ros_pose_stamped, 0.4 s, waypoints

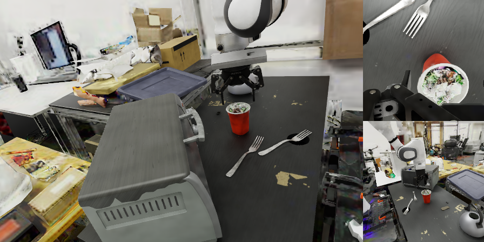R 465 -78 134, 0 0 -100, 94 34 0, 89. Camera 233 550 468, 52 -71 -48, -85 -49 -20
pose: {position: {x: 0.4653, y: -0.0785, z: 0.1336}, orientation: {x: -0.573, y: -0.820, z: -0.001, w: 0.001}}
gripper: {position: 0.0888}

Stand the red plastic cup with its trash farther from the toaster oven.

pose: {position: {x: 0.4739, y: -0.0915, z: 0.0835}, orientation: {x: -0.574, y: -0.819, z: 0.000, w: -0.001}}
